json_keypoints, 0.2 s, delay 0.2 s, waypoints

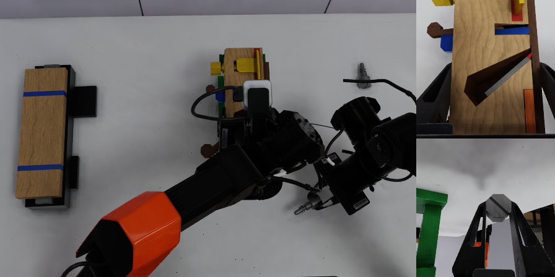R 226 -145 48, -25 43 -87, -87 -49 0, 22. L 366 -18 145, 76 0 -65, 0 -100 -1, 80. Camera 75 57 913, 30 0 -95, -2 -100 0
{"right": {"points": [255.6, -197.1, 151.8, 244.1, -134.5, 47.9, 207.8, -155.2, 47.9]}, "left": {"points": [274.5, -18.1, 222.5, 365.9, -67.8, 144.5, 366.4, 32.1, 145.4]}}

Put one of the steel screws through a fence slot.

{"right": {"points": [255.6, -195.7, 153.6, 238.8, -138.0, 49.3, 221.4, -147.7, 48.6]}, "left": {"points": [274.0, -17.8, 221.6, 366.0, -47.7, 144.7, 366.3, 11.7, 144.8]}}
